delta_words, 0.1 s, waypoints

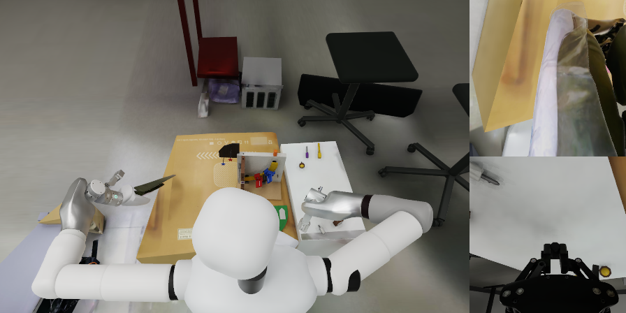R 343 1200 561, 23 91 35, -86 2 51, 11. L -406 1137 527, 47 86 21, 83 -51 23, 70. Camera 1250, -1 83 56, 100 1 0

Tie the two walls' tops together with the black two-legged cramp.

R left 2 up 44 away 13 tipaway 1 cw 1 tipleft 1 close 11 L left 1 tipaway 0
